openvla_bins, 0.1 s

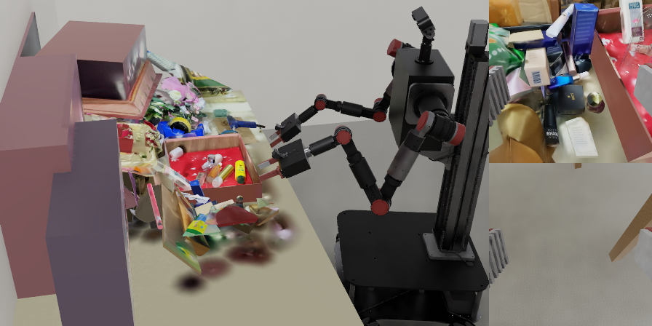R 133 -104 2953, -74 56 37, 5 -49 87, 70. L 61 28 2082, -90 39 19, -3 -49 87, 70. Base. Camera 1212, 0 -87 -49

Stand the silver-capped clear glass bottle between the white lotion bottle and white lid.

128 128 128 128 128 128 255 128 128 128 128 128 128 255 132 127 126
